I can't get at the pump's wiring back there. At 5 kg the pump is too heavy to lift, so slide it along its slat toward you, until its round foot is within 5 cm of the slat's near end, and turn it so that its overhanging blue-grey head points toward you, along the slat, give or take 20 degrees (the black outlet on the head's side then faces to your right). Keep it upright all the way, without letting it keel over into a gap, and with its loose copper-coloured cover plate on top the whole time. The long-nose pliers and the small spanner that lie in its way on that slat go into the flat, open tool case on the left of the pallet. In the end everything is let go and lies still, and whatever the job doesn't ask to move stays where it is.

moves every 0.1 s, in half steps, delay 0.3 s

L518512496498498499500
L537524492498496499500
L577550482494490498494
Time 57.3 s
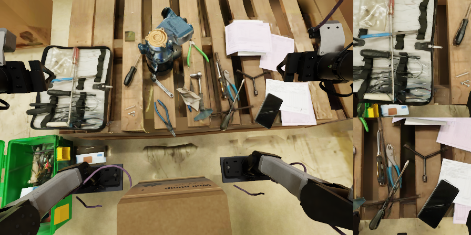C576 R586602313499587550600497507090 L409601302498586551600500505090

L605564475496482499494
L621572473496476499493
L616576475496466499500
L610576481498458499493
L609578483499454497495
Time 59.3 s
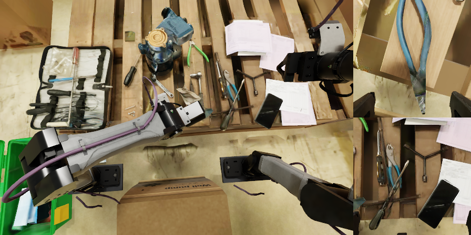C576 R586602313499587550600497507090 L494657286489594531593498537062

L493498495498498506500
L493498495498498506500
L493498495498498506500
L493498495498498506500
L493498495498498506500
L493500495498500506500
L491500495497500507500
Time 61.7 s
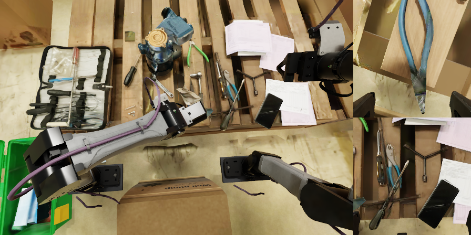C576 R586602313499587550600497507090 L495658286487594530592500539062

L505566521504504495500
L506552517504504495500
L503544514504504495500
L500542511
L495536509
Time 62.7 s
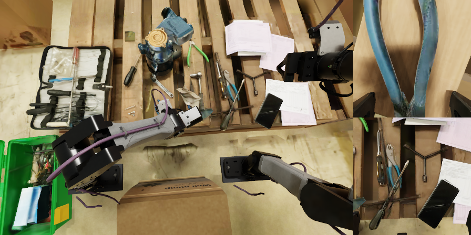C576 R586602313499587550600497507090 L496679289488594531593500537059

L490500505499500502460
L490500505499500502460
L492500505500500500471
L492500505502500501471
L492500505502500501471
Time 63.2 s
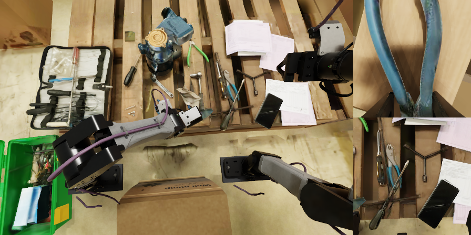C576 R586602313499587550600497507090 L496679289487594530593500537030

L492500504
L492500504
L492500504
L492500504
L492500504
L492500504
L492500504
L492500504
L494500504
L495500502
L495500502
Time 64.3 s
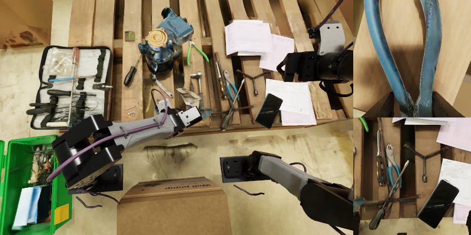C576 R586602313499587550600497507090 L495679289488594531593500537030

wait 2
L496488499
L497476497
L496448492
L498420489
L483398487501504498490
L469386491504506495490
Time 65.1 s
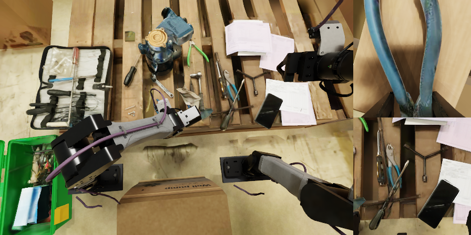C576 R586602313499587550600497507090 L494679289486594530593502537030

L420408491502514494490
L371438490501522498490
L342468507499526504490
L355478529500532500490
L383482567502538494490
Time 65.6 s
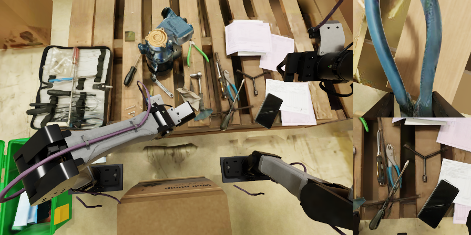C576 R586602313499587550600497507090 L480663287488594531594501535030

L396484589503544491490
L411486612505548491490
L422488624508552490490
L428488635510554491490
L430486647510554491490
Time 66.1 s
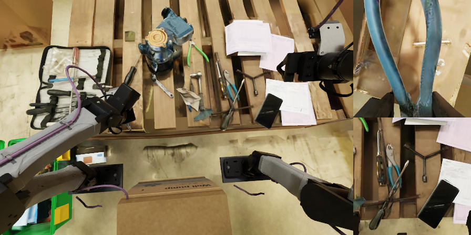C576 R586602313499587550600497507090 L445663296487595527596505527030

L431478662515554489490
L428472670519552488490
L425472666521550491490
L422476663518548492490
L432494648518544492490
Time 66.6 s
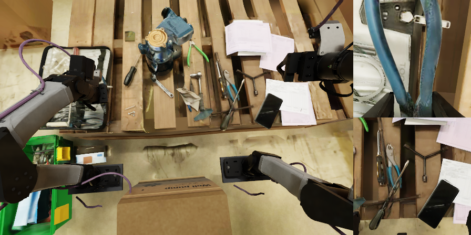C576 R586602313499587550600497507090 L421665317495597524600503508030

L440512631516540491490
L476534587514532492490
L506544558512524492490
L523532541514518492490
L527522542516514491490
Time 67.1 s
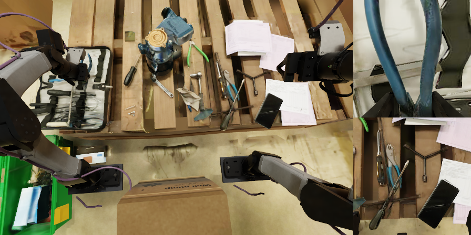C576 R586602313499587550600497507090 L402670339500597526600502491030

L528524534512510492490
L526526527510508491490
L526526522508506490522
L527526519505506491522
L527524519505506491520
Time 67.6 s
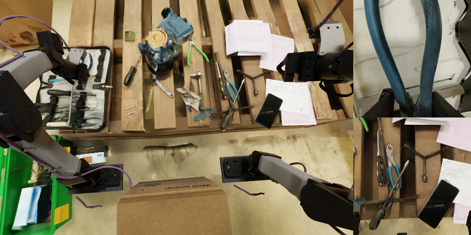C576 R586602313499587550600497507090 L401673342501596530599503487030

L530524511502506490500
L529524509500506489500
L529524509500506489500
L529524509500506489500
L529524509500506489500
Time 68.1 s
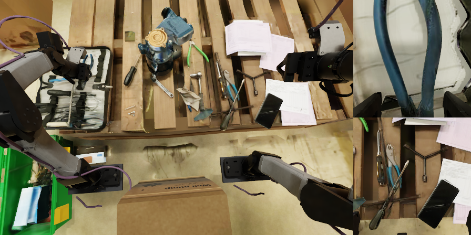C576 R586602313499587550600497507090 L401673343501595532599504487050

L529524509500506489500
L529524509500506489500
L529524509500506489500
L526524503497506490500
L525522501496506492500
L524522498494504493500
L523520496494504493500
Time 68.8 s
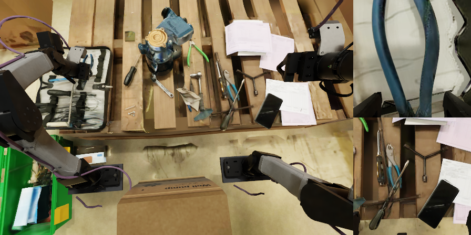C576 R586602313499587550600497507090 L401674345502594534599503486051

L523520496494504493500
L521518495494504493500
L520510497496504494500
L520506499498504495500
L520504499498504495500
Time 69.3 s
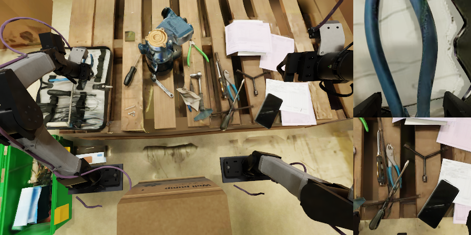C576 R586602313499587550600497507090 L402676344503594533599502485051

L517504500498504495500
L520506499498504495500
L519504501498504495500
L519504501498504495500
L518504498498504495500
L519504501498504495500
L517504500498504495500
L517504500498504495500
L519504501500504496500
L518504503
L519504501500504496500
L518504498498504495500
L518488498498504495500
L518472498498504495500
L519432501498504495500
L518394504
L531370503503516499500
L547360500508528501500
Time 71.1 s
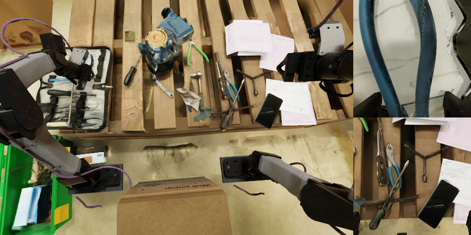C576 R586602313499587550600497507090 L402676343504595530599501485051

L575390483505554504500
L593424468500576506500
L606452461497590507500
L610464456495596507500
L614464453497598507500
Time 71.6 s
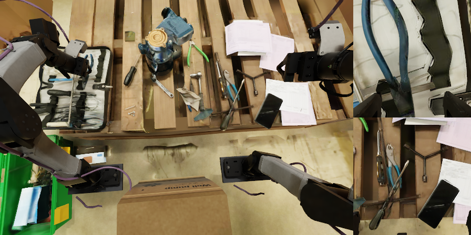C576 R586602313499587550600497507090 L409660340506596526594503467051

L613466450497600507500
L611468449497600507500
L609468449495600507500
L604470451495598507500
L600470454495598507500
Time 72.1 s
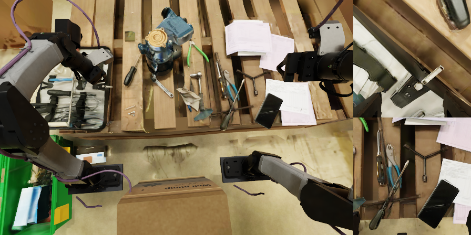C576 R586602313499587550600497507090 L430658332511598513558504419051

L596468465497598507500
L595468474497598507500
L611478477498594510500
L627488475500588511500
L647494482504584512495
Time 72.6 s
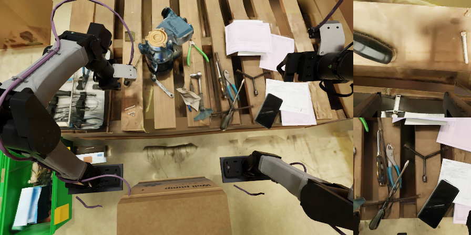C576 R586602313499587550600497507090 L449656323509600502500502400051

L660494496508582512495
L651494512511574511494
L635494516511568511500
L592494511507550509500
L563492504504536508500
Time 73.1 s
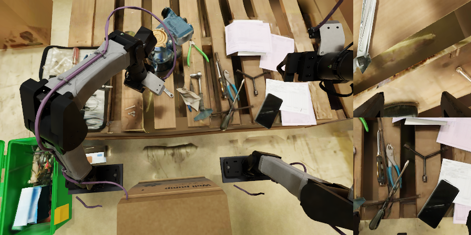C576 R586602313499587550600497507090 L479657322501600502446503416045

L527490497500520506500
L512488496499510504500
L507488494
L509488493
L510490495
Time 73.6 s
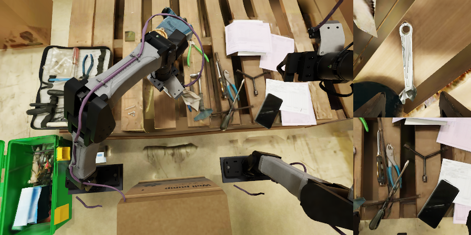C576 R586602313499587550600497507090 L491657324497600507428502431044

L512490496
L512490496
L512490496
L512490496
L512490496
L512490496
L512492496
L511496493
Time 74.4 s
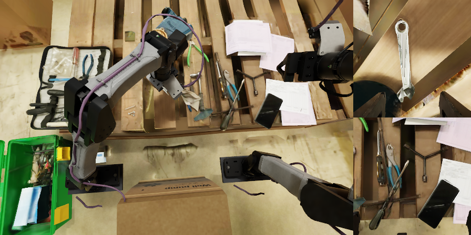C576 R586602313499587550600497507090 L490657324496600507427501431044

L509500493
L507502494
L507502494
L508500495
L508500495
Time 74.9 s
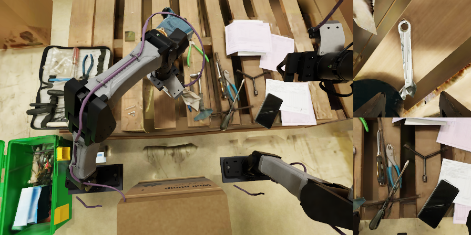C576 R586602313499587550600497507090 L491656324496600507427502431044

L508500496
L508500496
L508500496
L507500494
L507500494
L506500496
L506500496
L506516500
L505530504
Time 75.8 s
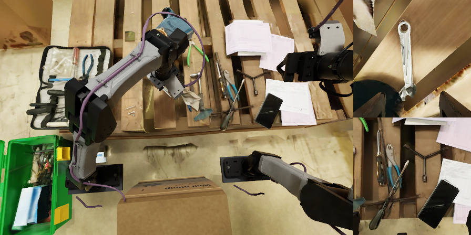C576 R586602313499587550600497507090 L491656324496600507427502431044

L506564513
L504594518499502497500
L503608520
L505602521
L506578524502502494500
L505558521505500493500
L504546517505500493500
